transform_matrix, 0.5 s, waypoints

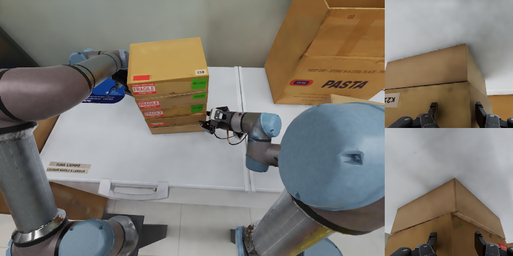R 480 -2 114, 43 69 -58, -85 53 1, 55. L 626 279 115, -28 -86 -42, 95 -31 0, 56. Camera 63 12 769, 49 5 -87, 6 -100 -2
right matrix: -0.316 -0.845 0.431 0.480 -0.487 0.534 0.691 -0.002 -0.814 0.008 -0.581 0.114; gripper: 0.055
left matrix: 0.127 0.951 -0.281 0.626 0.398 -0.308 -0.864 0.279 -0.908 -0.002 -0.418 0.115; gripper: 0.056

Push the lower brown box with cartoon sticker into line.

right matrix: -0.337 -0.821 0.461 0.470 -0.480 0.571 0.666 -0.002 -0.810 0.003 -0.586 0.117; gripper: 0.056
left matrix: 0.143 0.936 -0.321 0.630 0.378 -0.352 -0.857 0.271 -0.915 0.001 -0.404 0.114
